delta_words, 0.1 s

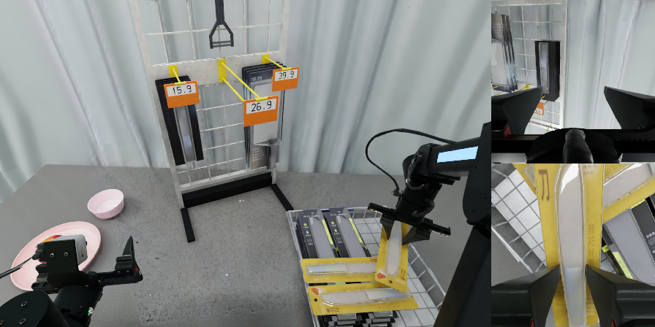R 378 553 402, 1 100 -1, -86 1 52, 30. L -267 410 291, -5 10 99, -100 5 -5, 86. Camera 709, -1 60 80, 100 1 0

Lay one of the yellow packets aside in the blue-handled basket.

R right 28 down 6 away 23 ccw 20 close 30 L right 0
